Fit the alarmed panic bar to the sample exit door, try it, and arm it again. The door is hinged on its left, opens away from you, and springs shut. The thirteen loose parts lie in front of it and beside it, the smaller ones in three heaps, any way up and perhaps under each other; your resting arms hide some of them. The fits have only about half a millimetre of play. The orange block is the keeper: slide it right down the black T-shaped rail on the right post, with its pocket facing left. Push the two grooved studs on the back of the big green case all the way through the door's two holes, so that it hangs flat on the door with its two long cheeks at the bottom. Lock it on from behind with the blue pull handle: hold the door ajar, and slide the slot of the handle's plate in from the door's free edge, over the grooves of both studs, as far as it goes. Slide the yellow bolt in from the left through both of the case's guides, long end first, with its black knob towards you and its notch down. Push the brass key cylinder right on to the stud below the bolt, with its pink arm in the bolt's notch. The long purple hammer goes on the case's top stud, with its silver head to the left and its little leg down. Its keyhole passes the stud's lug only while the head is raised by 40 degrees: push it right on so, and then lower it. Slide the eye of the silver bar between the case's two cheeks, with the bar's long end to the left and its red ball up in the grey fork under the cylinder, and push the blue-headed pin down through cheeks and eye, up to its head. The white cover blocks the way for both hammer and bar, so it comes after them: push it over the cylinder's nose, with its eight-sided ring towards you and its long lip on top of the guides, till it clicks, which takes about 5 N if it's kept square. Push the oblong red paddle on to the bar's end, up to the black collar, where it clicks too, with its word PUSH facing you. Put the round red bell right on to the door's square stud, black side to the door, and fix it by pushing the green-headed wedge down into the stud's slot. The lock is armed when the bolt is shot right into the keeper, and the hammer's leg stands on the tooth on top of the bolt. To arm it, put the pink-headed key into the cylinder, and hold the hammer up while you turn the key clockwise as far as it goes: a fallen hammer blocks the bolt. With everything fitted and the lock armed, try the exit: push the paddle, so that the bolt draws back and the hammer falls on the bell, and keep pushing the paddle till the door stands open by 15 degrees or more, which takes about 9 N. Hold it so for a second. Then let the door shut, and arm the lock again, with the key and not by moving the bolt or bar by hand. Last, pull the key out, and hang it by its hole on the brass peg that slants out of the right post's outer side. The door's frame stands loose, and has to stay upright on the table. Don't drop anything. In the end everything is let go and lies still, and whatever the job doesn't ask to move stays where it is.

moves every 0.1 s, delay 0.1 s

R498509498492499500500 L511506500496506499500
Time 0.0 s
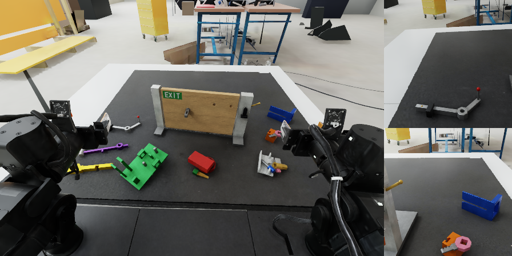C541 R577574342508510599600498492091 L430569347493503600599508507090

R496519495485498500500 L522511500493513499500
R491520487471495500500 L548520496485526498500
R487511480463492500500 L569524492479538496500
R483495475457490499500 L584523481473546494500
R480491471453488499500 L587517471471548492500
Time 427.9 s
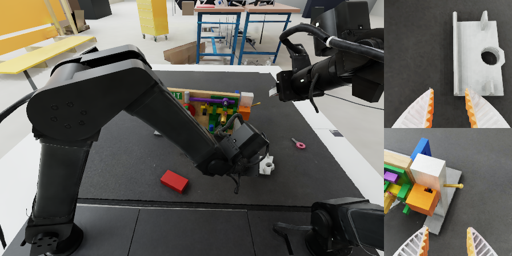C541 R559558357487564576599499517028 L549611338556566549582460459022

R499494504504500501500 L503497502
R500498502
hold
L499502499
L499502499
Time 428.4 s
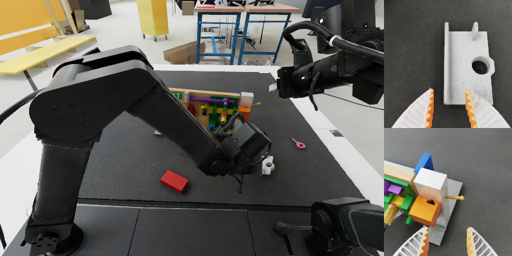C541 R559556358487561578599500517028 L550610339557565550582458460022

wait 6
L502503502500501500500
L505504504500502499500
L509508508
L513508511500502498500
L515507511500503498500
L514507512500502498500
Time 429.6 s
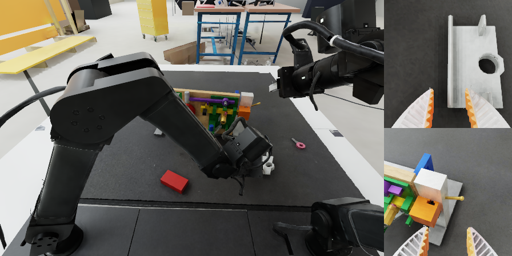C541 R559556358487561578599500517028 L552615340557565550582459461022

L513506513500502498500
L513506513500503498500
L512506511500503498500
L511505510500503498500
L508503508500503499500
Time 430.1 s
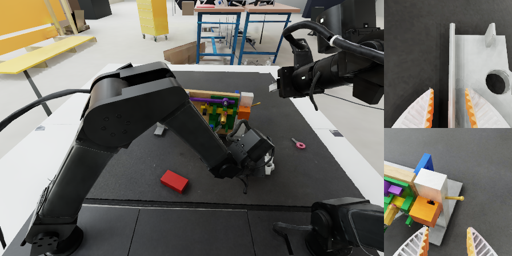C541 R559556358487561578599500517028 L556619343556565551583459462022

L507500506500503499500
L504500505
L502500504
L502500504
L502500504
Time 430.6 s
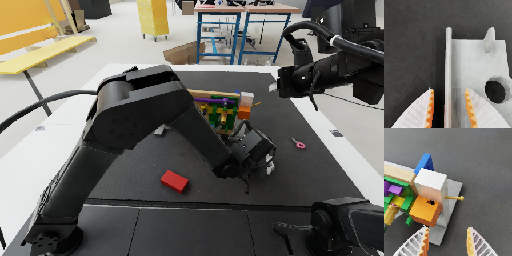C541 R559556358487561578599500517028 L557619344557565551582459461022

L502500504
L501500503
hold
hold
hold
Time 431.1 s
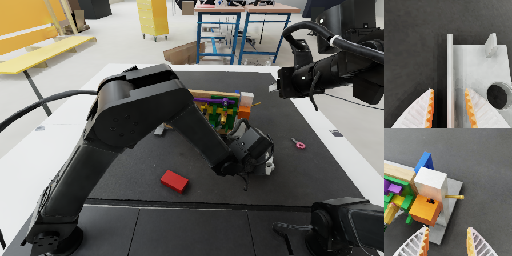C541 R559556358487561578599500517028 L557619345558565550582458460022

hold
hold
hold
L500500500500500500478
L500500500500500500478
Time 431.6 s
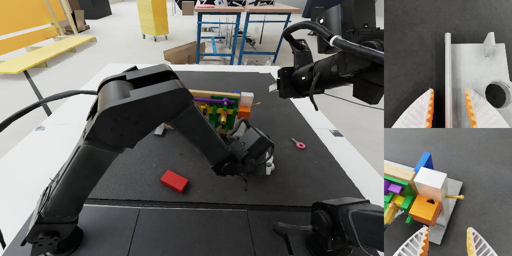C541 R559556358487561578599500517028 L558619345558565549581458459014

L500499500500500500493
hold
hold
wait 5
R499499501500500501526 L498499499500500501497
R499499501500500501526 L495498498499500503497
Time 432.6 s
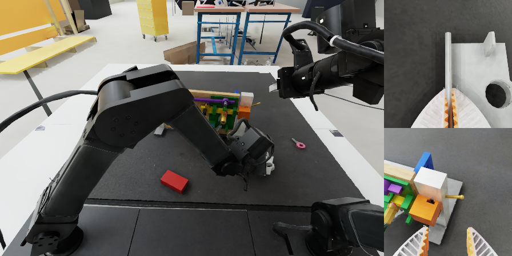C541 R559556358487561578599500517034 L558619345558565549581458459004

R499499501500500501514 L495489496498500504497
L494481494497501504497
L489475491491502504497
L485470489486503502497
R499496503502499499500 L467472489474502499497
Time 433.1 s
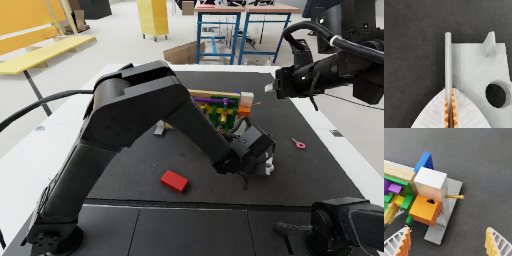C541 R559556358487561578599500517053 L556618343556570544582460459004

R499494505504499498500 L450478489463500497497
R494490513510496493500 L428485485453497497497
R489486522516492487500 L415491476447495498497
R473489529524485477500 L417489465447494496497
R461494534529481469500 L423484458449493494497
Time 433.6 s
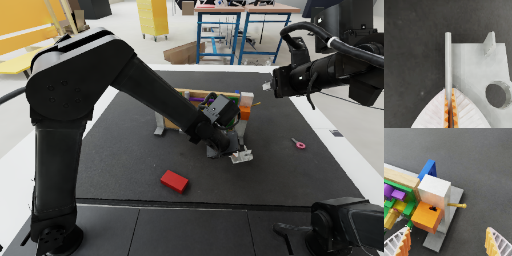C541 R557555360485557581597494522053 L534612346558580517581444485004

R448501528532478463500 L435481454453494495497
R443500522536478461500 L443481454456495497497
R441498508539479462500 L447476461454496497497
R441496497540481464500 L446471467451495496497
R446495482541483466500 L448459485452492492497
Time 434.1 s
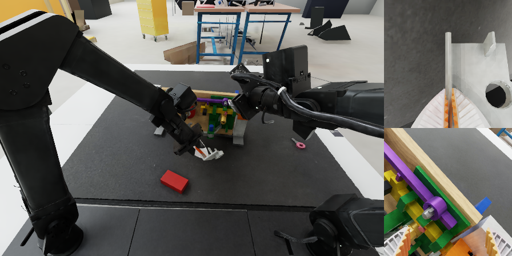C541 R532566363473541587570446546053 L510607340563576484577441524004

R450495471541484469500 L455446500455489486497
R461498461539486472500 L466452507465490485497
R468501455536487475500 L473464505472491487497
R480502459529490480500 L485478496480495491497
R488503464522492484500 L493485494487497494497
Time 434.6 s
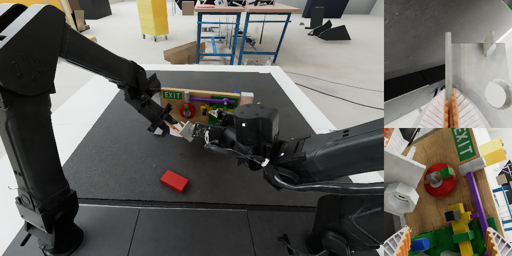C541 R511577346456522587525410536053 L493593351576559474562445556004

R497501478514496490500 L499489490490499496497
R500504486508498493500 L501491488491500497497
R503502495505501496500 L501492488491500497497
R502501498504501498500 L500493487491500497497
R503498499503502499500 L500493487491500498497
